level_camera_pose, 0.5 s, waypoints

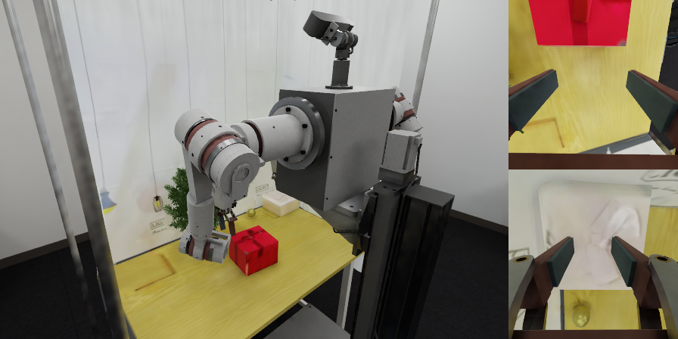R 155 646 1456, 14 98 13, 68 0 -73, 45. L -102 597 919, 15 98 -16, 53 -21 -82, 77. Camera 771, 0 34 94, 100 0 0
R539662614514598513568500427045 L475649480515598484553479418077

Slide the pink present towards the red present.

R539668614514598512567499426045 L475650480514598483554478419078
